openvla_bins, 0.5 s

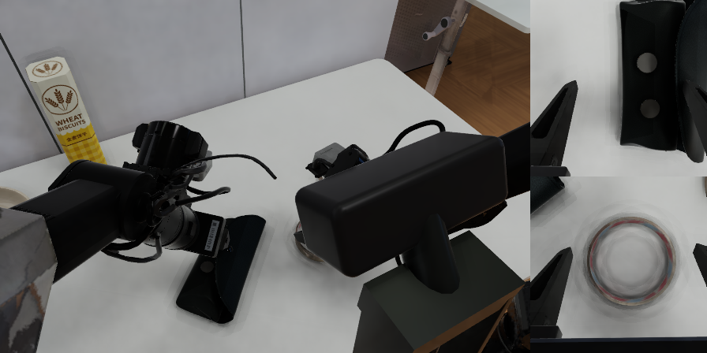R 91 65 627, -39 13 91, 80 -44 41, 96. L -99 85 584, 12 26 96, 96 20 -18, 85. Camera 565, 0 -67 -74

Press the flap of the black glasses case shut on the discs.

128 129 128 128 128 128 255 109 134 142 128 128 128 222
